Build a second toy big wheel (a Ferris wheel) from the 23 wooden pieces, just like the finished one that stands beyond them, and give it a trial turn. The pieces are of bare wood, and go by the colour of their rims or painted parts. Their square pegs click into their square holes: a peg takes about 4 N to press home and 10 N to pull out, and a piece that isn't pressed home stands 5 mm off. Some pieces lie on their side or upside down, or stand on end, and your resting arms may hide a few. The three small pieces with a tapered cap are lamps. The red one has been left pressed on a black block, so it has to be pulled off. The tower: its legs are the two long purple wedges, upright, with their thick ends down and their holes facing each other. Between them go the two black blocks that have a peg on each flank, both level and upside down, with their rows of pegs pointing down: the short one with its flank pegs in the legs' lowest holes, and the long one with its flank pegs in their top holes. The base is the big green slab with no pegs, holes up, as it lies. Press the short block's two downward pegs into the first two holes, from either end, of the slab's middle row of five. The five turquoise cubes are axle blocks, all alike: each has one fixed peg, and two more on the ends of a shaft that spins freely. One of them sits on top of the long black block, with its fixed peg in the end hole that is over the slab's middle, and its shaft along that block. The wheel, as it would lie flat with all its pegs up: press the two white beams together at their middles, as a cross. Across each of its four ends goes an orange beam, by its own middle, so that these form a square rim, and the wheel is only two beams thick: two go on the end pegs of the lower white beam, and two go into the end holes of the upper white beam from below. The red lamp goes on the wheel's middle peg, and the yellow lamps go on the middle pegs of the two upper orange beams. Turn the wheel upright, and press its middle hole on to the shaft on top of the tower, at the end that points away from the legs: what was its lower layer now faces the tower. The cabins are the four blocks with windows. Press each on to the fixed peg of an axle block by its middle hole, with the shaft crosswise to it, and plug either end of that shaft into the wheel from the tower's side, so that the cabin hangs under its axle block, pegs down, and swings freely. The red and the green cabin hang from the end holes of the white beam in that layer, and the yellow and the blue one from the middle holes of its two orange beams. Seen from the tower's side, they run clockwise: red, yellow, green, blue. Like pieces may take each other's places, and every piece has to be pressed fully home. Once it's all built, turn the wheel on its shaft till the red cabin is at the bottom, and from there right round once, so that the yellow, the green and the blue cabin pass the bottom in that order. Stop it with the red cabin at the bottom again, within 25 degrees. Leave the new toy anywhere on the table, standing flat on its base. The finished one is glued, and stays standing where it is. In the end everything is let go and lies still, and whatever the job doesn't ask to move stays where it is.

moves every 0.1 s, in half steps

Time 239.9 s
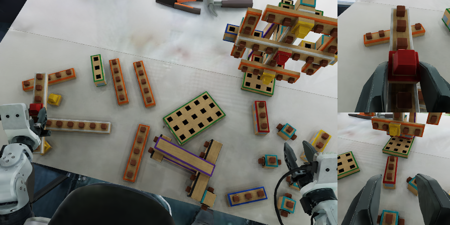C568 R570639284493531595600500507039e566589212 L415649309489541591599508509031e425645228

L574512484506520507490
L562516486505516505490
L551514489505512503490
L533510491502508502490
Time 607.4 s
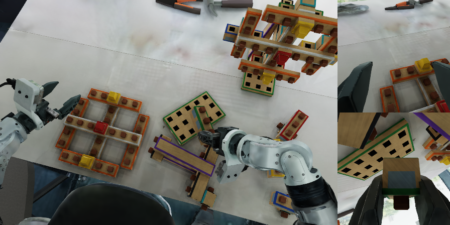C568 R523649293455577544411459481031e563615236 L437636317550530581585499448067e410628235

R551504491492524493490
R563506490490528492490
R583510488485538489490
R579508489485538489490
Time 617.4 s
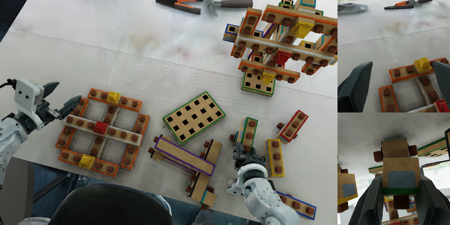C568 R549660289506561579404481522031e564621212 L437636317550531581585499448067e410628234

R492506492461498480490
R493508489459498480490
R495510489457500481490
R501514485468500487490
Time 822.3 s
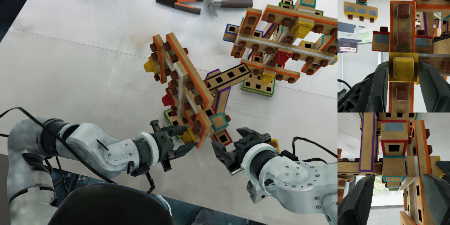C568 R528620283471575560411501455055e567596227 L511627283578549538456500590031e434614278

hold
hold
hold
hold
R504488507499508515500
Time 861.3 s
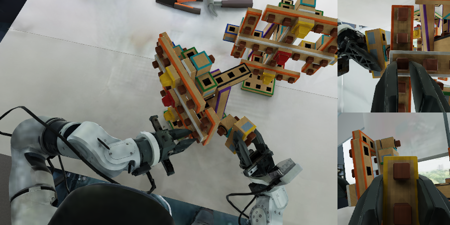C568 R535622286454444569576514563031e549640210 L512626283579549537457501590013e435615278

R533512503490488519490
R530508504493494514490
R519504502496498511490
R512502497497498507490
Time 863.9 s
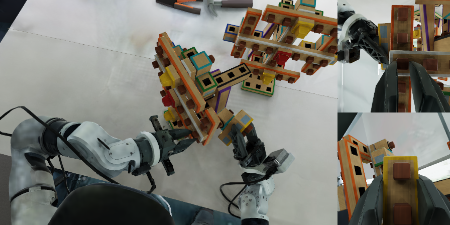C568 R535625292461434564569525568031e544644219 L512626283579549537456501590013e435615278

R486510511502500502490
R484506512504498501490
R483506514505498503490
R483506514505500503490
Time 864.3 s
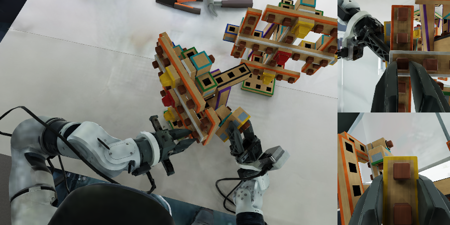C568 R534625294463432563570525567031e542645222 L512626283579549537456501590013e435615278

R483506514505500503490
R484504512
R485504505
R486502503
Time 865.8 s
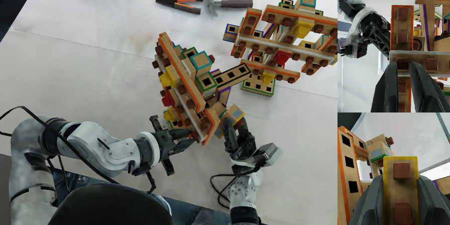C568 R532626296464430562569524568031e540646224 L512626283579549537457501590013e435615278

R510472469
R507476476
R502484489
R504494499
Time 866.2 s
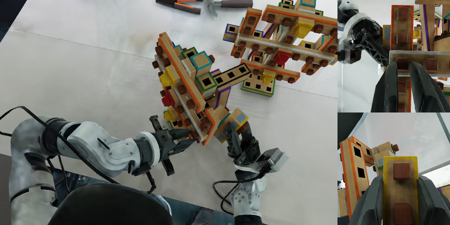C568 R532623292464430561569524568031e542646220 L512626283579549537457501590013e435615278

R504498499
R504500501
R504502501
R504502499
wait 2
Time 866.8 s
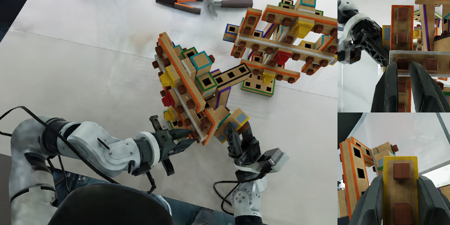C568 R532623292464430562569524568031e542645220 L512626283579549537457501590013e435615278

hold
hold
R501486487500498502490
R500474473
R499476478
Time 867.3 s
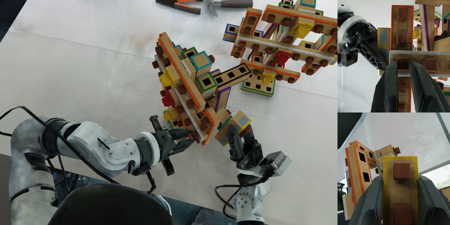C568 R533621289464430562569525568031e543645217 L512626283579549537457501590013e435615278

R498484490
R500494498
hold
hold
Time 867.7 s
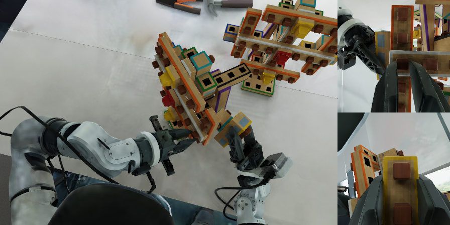C568 R532620289464430561568524569031e543645216 L512626283579549537457501590013e435615278

hold
R498500498
R493500495
R491500496
R489500496
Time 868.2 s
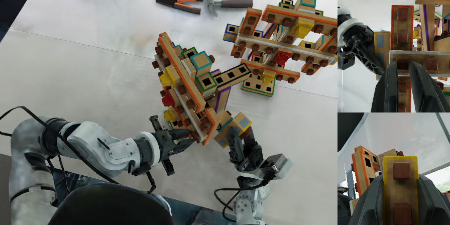C568 R532619288465429561569525568031e543645215 L512626283579549537457501590013e435615278

R489502498
R490504502
R491506504
R491508504
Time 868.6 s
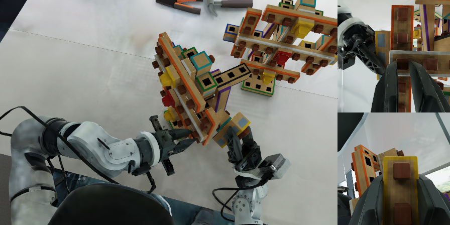C568 R531620289465429562569525568031e542645216 L512626283579549537457501590013e435615278

R491508504
R489508505
R488506503
R488506501
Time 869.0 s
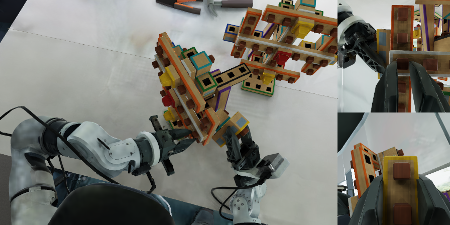C568 R531620289465429561569525568031e542646216 L512626283579549538456501590013e435615278

R486500493504508489490
R483496487508518482490
R482494484511524477490
R482494484511524477490
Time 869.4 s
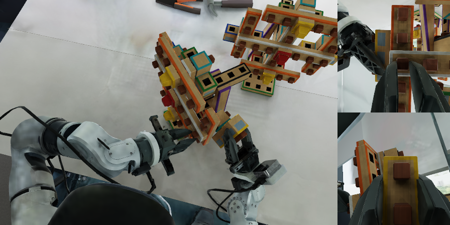C568 R530620288467429562577517561031e540646215 L512626283578549538456501590013e435615278

R483494487510518479490
R483494487510518479490
R482494485512518479490
R485494487510516481490
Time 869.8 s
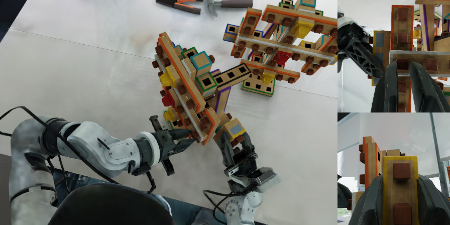C568 R529619285466430563586503550031e539647213 L512626283579549538457501590013e435615278

R490496490508510488490
R492496493503504493490
R493498495
R493498497
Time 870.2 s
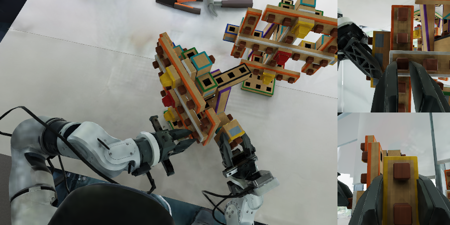C568 R528618285466430563588500547031e538647212 L512626283579549537457501590013e435615278

R493498497
R493498497
R493498497
R493498497
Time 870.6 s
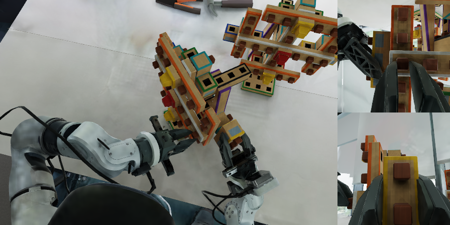C568 R528618285466430563588500547031e538647212 L512626283579549537457501590013e435615278

R496498499
R496500499
R496500499
hold
R495500497502498498490
R493498497 L500498502500498498490
R487500495503494495490 L501496504
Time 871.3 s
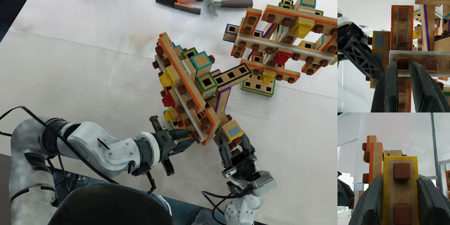C568 R528618284465430563588499548031e538647212 L512626283579549537457501590013e435615278

R480500494503492493490 L503494505501496496490
R472502492502490491490 L504494507501496496490
R467504491500488492490 L504492507503496495490
R465504489502488491490 L504490507503496495490
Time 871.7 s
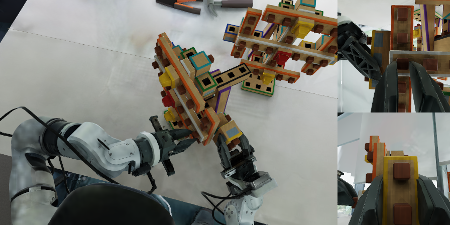C568 R527618284464430562588497548031e538647212 L512626283579549538456501590013e435615278

R465504489502488491490 L504490507501496496490
R465504491502486491490 L504490507501496496490
R474504493501490494490 L504492507
R480502494501492496490 L503494505502498498490
R485502495500494498490 L501496504
R489502498500496500490 L500498502500500500490
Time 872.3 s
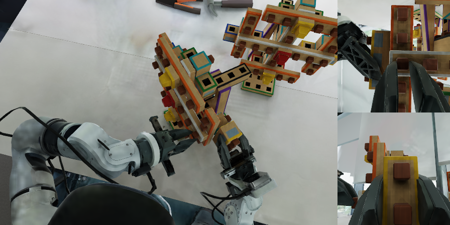C568 R527618284465430562588498547031e538647212 L512626283579548538456501590013e435615278

R496500499500498502490 L500500502
R498500500 Le504508499
hold
hold
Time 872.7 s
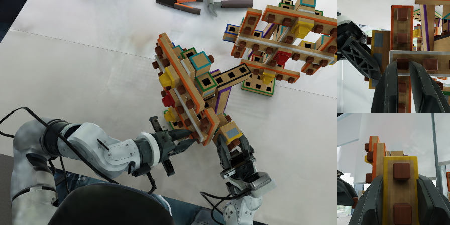C568 R527618284465430562588498547031e538647212 L512626283579548538456501590013e435616278

hold
hold
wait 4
R498500500500498500525
R498500500500498500525
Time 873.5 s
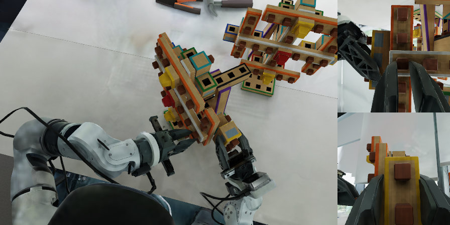C568 R526618283463430560587496549043e538647212 L512626283579548538456501590013e435616278

R502500502498500502520
R511504506497504503500
R516500497497504503500
R518496488
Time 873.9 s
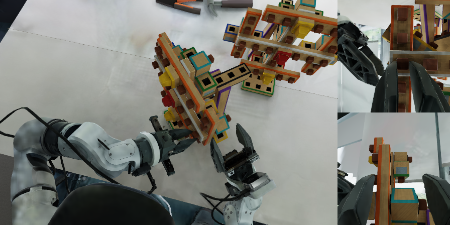C568 R526617283463430561587496549055e538647212 L512626283579548538456501590013e435616278

R516492482
R513490485
R513492487
R513494487
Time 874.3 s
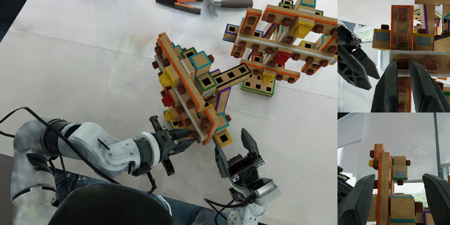C568 R528616280463430561587496549055e539646209 L512626283579548538456501590013e435616278

R513494487
R512494487
R508496492
R505498497
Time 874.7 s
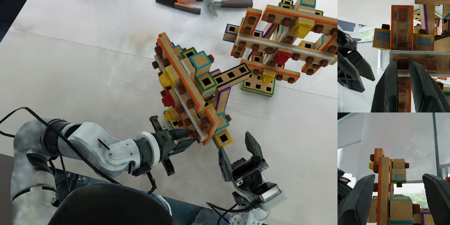C568 R529615278464430561587497549055e540645207 L512626283579548538456501590013e435616278

R504500499
R504502501
R504502501
R506502501
R504502501
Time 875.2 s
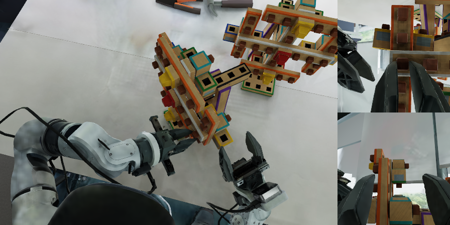C568 R530615278464430561587497548055e541645206 L512626283579548538456501590013e435616278

hold
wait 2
R519512502487506497500
R536520506472510494500
R547524508465514491500 L500500500500500500514
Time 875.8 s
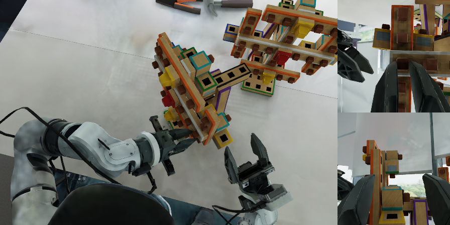C568 R534618279464439570589500545055e543642203 L512626283579548538456501590014e435616278

R549520510465514491500 L500500500500500500509
R551520509465516491500 L500498500500500500506
R551520509465516491500 L501498496
R551520509465516491500 L487474488
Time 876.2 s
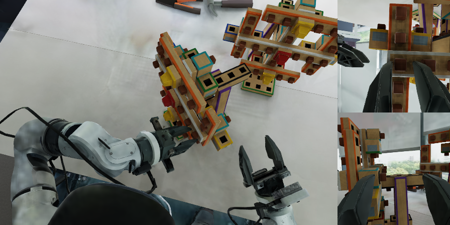C568 R542624280468459586593504536055e549635197 L511626284578549539455501589022e435616278

R552520511465514491500 L474448483
R554520511465516491500 L470446484490498492484
R555520508467516491500 L475460487478496482484
R555520508467516491500 L483478496470494476494
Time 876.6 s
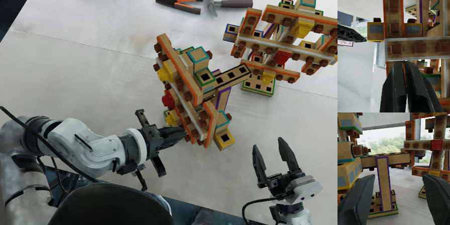C568 R550628281473479594596505529055e554628194 L507619282579548539453507588003e430611277

R555520508465516491500 L490486502469492472500e479540478
R555520508465518491500 L495490505469492470500e485548477
R557520508465518491500 L495490507468490468500
R557518510467518489500 L494488510471490470500
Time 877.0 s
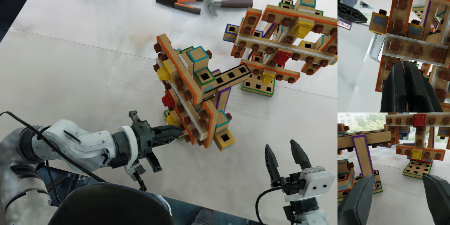C568 R560634282482506598598505518055e559618193 L505618283585541534451535580002e426620272

R559518509465516489500 L494490511471490470500
R561518509465518489500 L494490510471490470500
R563520507467518489500 L494490511471490470500
R546510504480514492500 L497490507481494480500
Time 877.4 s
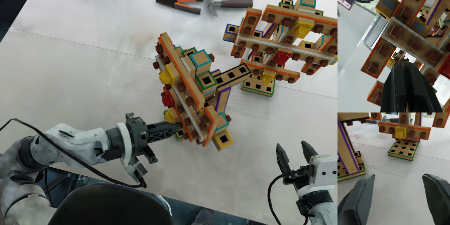C568 R568639283490529595600502509055e563610196 L504618285589532533454557568002e424626267

R529500502491510496500 L495492507479494480500
R515492503 L495494505474492475500
R511488504 L493496506467490470500e506542470
R509486504 L493492508469490470500e508542472
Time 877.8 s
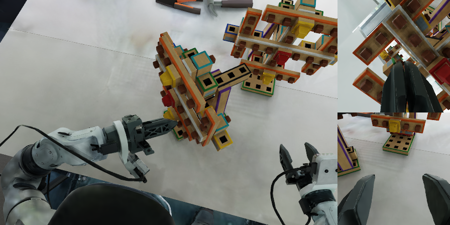C568 R570640283493532595600502507055e563609196 L503617287591524535459574554002e424631263

R509486504 L493492508469492470500
R507492503 L492496510469490472500
R506496501 L493494506469492470500
R504498501 L493494506469492470500
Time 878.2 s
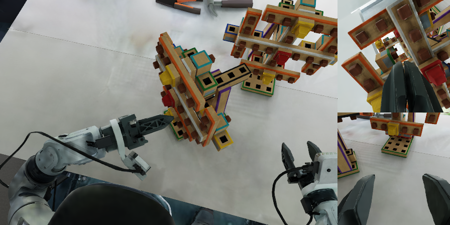C568 R571639283494531595600501506055e563609197 L501617289591517537468587538002e425636258

L493494506467492470500
L493494506467492470500
L495496503466492469500
L495496503468492468500
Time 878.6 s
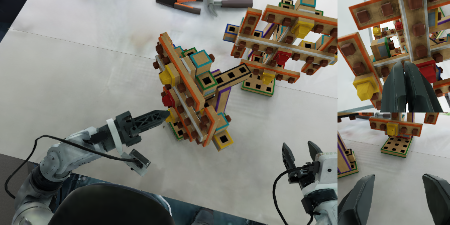C568 R571639283494531595600501506055e563609197 L500617291591509541483597518002e427641253

L494494501469492470500
L494492501469494470500
L499494496479498480500
L503496493492502490500e512510491
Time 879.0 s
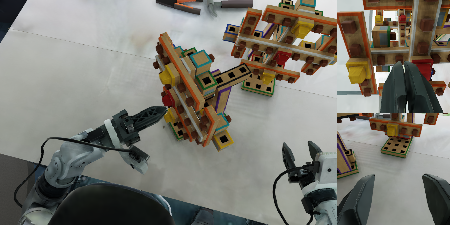C568 R571638283494531595600500506055e563609197 L498616293589502546499600499002e429645249

L506496489
L506498489
L504502491
L504500491
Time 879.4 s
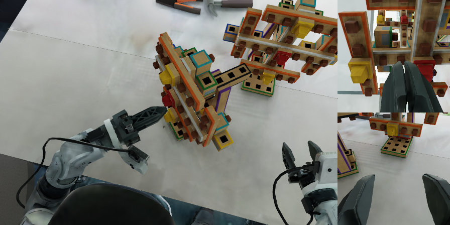C568 R571639283494531595600501506055e563609197 L498615293589501546500600499002e430645249

L504500491
L504500491
L505500493
L503498497
L502498500
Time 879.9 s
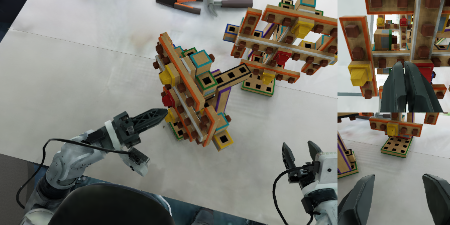C568 R571639283494531595600501506055e563609197 L499616292589501545500600499002e431646249

hold
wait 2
L525498513500500500496
L553496525
L559502534
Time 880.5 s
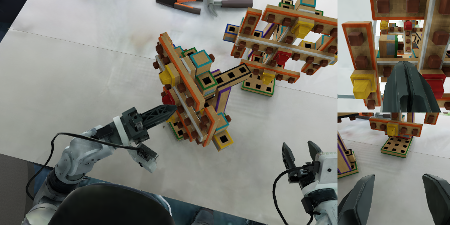C568 R571639283494531595600501506055e563609197 L505613294590498543502600500000e435646253

L552510531497496505500
L536512525497496505500
L527510519
L513508513
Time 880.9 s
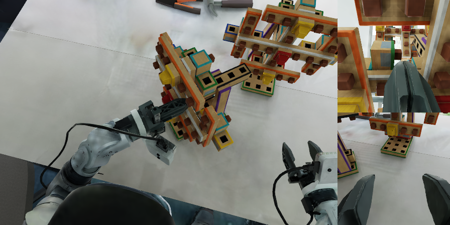C568 R571639283494531595600501506055e563609197 L511615297590501544500600498000e441646257

L508502508
L504504501
L503506497
L505512493
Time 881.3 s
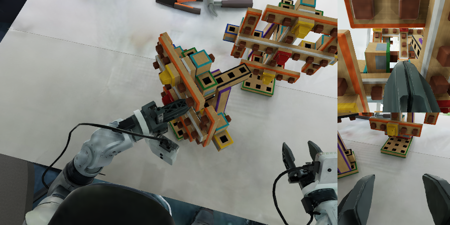C568 R571639283494531595600501506055e563609197 L512616298590502544499600497000e441646257

L506516489
L508524488
L509528486
L508540488
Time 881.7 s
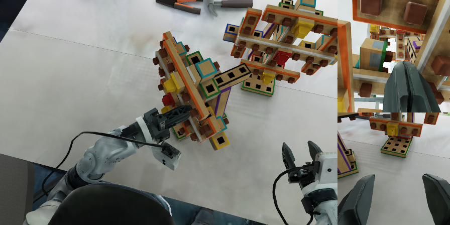C568 R571639283494531595600501506055e563609197 L513621295589501545500600497000e441648253

L507548494
L502548502
L499548506
L495546513
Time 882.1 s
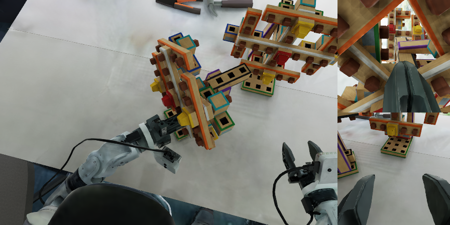C568 R571639283494531595600501506055e563609197 L514628295589501545500600497000e439649250

L492544520
L488538527
L485536532
L480526537
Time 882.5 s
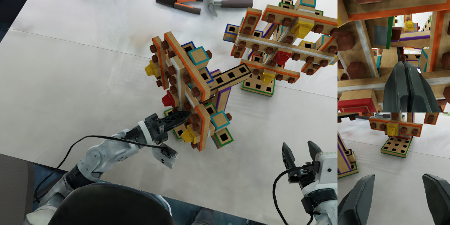C568 R571639283494531595600501506055e563609197 L512636300589502545499600498000e437648250

L479518542
L475510546
L474504549
L474494547
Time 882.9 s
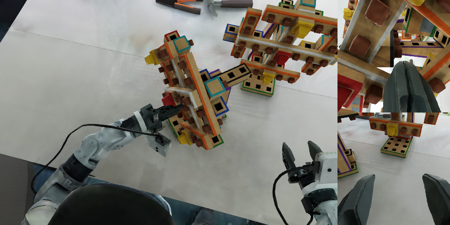C568 R571639283494531595600501506055e563609197 L508639307589502545499600498000e435645255

L473486545
L475476543
L474470541
L478464538
